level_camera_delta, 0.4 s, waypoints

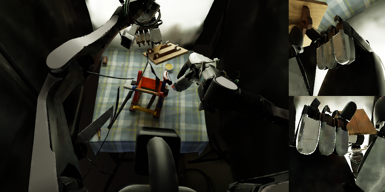R 120 529 367, -80 52 29, -42 -14 -90, 31, tips 44 101 68, 46 43 73, 24 75 6, 38 73 -9, 50 73 -26. L 50 543 532, 72 67 -21, -29 55 78, 5, tips 39 -87 68, 39 -55 70, 23 -73 11, 38 -73 -4, 48 -73 -18. Camera 755, 1 86 50, 100 -1 0

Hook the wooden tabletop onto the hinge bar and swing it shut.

R496487502537482468506t500499500i500501500 L500500500500500500495m500500500
